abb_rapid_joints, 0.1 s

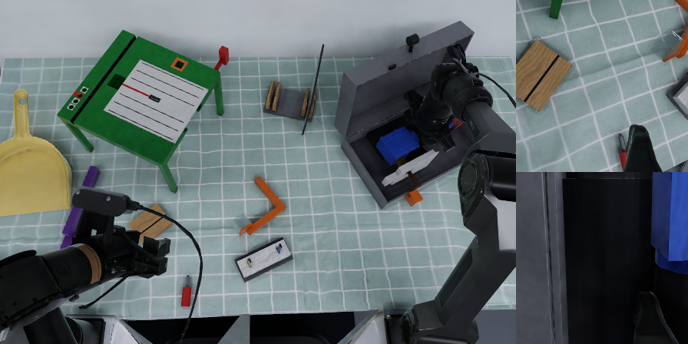R joints -8 118 -83 -9 54 61, 407 -382 52, 6 -13 -99, -89 -45 1, 38. L joints -57 46 -40 9 57 -47, 137 148 216, 39 -36 -85, -29 -92 26, 48. Camera 0 2 847, 37 -3 -93, -1 -100 3
T_ROB_R: MoveAbsJ [-7.9,117.8,-82.8,-8.6,54.4,60.7], vmax, fine, tool0;
T_ROB_R: g_MoveTo 38.5;
T_ROB_L: MoveAbsJ [-56.9,45.9,-40.2,8.7,57.1,-46.8], vmax, fine, tool0;
T_ROB_L: g_MoveTo 48.3;

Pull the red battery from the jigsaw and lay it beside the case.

T_ROB_R: MoveAbsJ [-7.3,112.7,-90.2,-7.3,62.7,59.3], vmax, fine, tool0;
T_ROB_R: g_MoveTo 0.0;
T_ROB_L: MoveAbsJ [-56.5,51.4,-35.8,31.9,34.2,-56.9], vmax, fine, tool0;
T_ROB_L: g_MoveTo 47.2;
